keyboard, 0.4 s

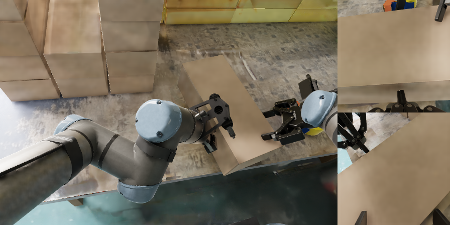R 357 572 321, -69 72 5, 29 22 93, 88. L 203 580 298, 58 75 33, 38 11 -92, 0. Camera 754, 11 85 52, 99 -13 0

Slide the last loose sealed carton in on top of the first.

R> a71 r48 s27 e2 j1 L> a71 r48 s21 i1 e2 j1
